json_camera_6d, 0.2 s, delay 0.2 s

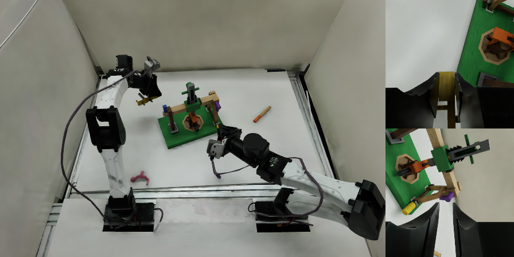R 101 1 843, -70 -48 53, 16 -83 -53, 18. L -163 -174 1051, 73 -4 69, 59 56 -59, 21. Camera 964, -3 -53 -85
{"right": {"position": [0.101, 0.001, 0.843], "rotation": [-0.698, 0.282, -0.658, 0.165, -0.831, -0.531], "gripper": 0.018}, "left": {"position": [-0.163, -0.174, 1.051], "rotation": [0.360, -0.830, -0.426, 0.586, 0.557, -0.589], "gripper": 0.021}}

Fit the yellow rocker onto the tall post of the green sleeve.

{"right": {"position": [0.071, 0.017, 0.820], "rotation": [-0.733, 0.397, -0.552, 0.116, -0.727, -0.677], "gripper": 0.018}, "left": {"position": [-0.138, -0.164, 0.981], "rotation": [0.395, -0.816, -0.422, 0.569, 0.578, -0.585], "gripper": 0.000}}
